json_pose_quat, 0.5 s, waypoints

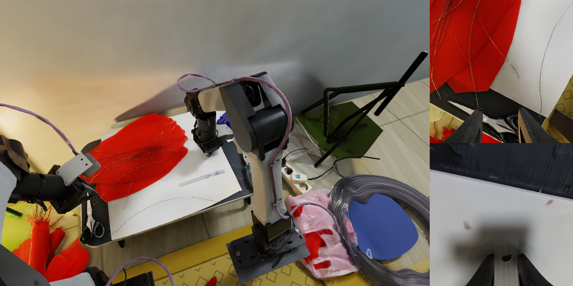R 344 -149 20, 0 0 -100, -97 -25 0, 18. L 246 202 141, 24 -42 -88, -87 -49 0, 28. Camera -110 -15 693, 57 -20 -80, -33 -94 1
{"right": {"position": [0.344, -0.149, 0.020], "rotation": [0.000, -0.790, 0.613, 0.002], "gripper": 0.018}, "left": {"position": [0.246, 0.202, 0.141], "rotation": [0.125, 0.836, -0.489, 0.215], "gripper": 0.028}}

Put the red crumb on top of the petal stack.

{"right": {"position": [0.343, -0.150, 0.015], "rotation": [-0.003, -0.790, 0.612, 0.005]}, "left": {"position": [0.245, 0.214, 0.150], "rotation": [0.131, 0.837, -0.483, 0.220], "gripper": 0.029}}
